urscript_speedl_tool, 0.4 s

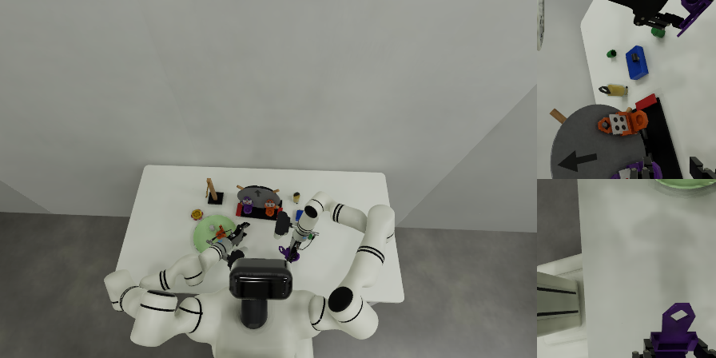R 75 1219 343, -22 95 -21, 15 25 96, 45. L -104 1164 419, 43 64 64, -29 76 -58, 41. Camera 1330, -1 87 49, 100 1 0

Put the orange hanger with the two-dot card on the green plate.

speedl(in_tool([-0.090, -0.033, -0.007, 0.00, 0.00, 0.00]), a=5) # right
rq_move(255) # right
speedl(in_tool([0.004, -0.066, 0.091, 0.05, -0.41, -1.51]), a=5) # left
rq_move(75) # left
